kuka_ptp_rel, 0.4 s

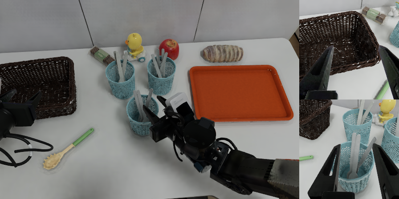R joints 53 98 -35 -49 -19 12, 293 -33 171, 84 52 -19, 51 -86 -7, 41. L joints -9 77 -49 0 0 0, 329 274 207, 89 -16 -43, -17 -98 0, 59. Camera 30 -2 661, 49 -4 -87, -8 -100 0

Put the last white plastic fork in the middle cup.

R: PTP_REL {A1 0.08, A2 -11.14, A3 0.36, A4 10.93, A5 0.19, A6 0.04}
R: GRIP(60.1)
L: GRIP(60.3)
